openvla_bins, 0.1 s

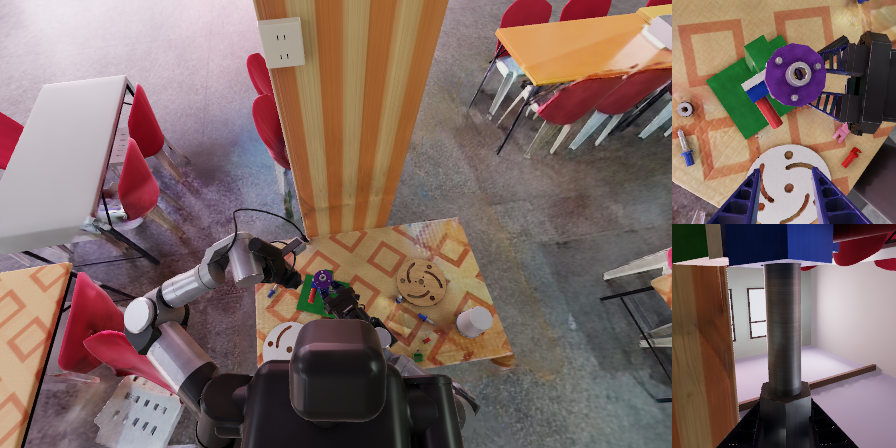R -46 208 1095, -60 -60 53, -79 54 -29, 27. L -121 172 964, 38 29 88, 70 52 -48, 35. Camera 1314, -2 -48 -88

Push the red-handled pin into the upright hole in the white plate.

128 128 128 128 128 128 0 128 128 128 128 128 128 89
